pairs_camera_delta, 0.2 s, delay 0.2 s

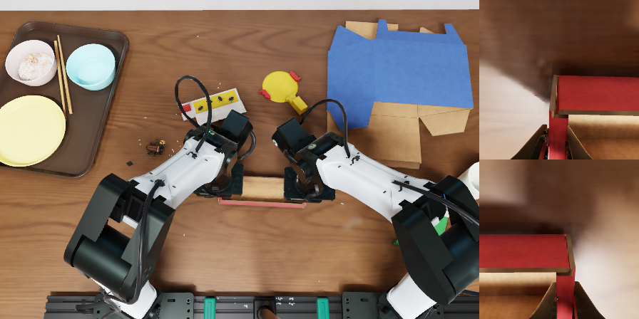R 143 77 900, 3 34 94, 100 4 -4, 9. L -42 68 903, 3 35 94, 100 4 -4, 9. Camera 908, -1 -33 -94

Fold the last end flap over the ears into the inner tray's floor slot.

R: position x=+0 y=+0 z=+0 rotation rx=-0.1 ry=-0.1 rz=+0.1 grip=-9 | L: position x=-4 y=-2 z=+0 rotation rx=+0.1 ry=-1.9 rz=+0.2 grip=-9
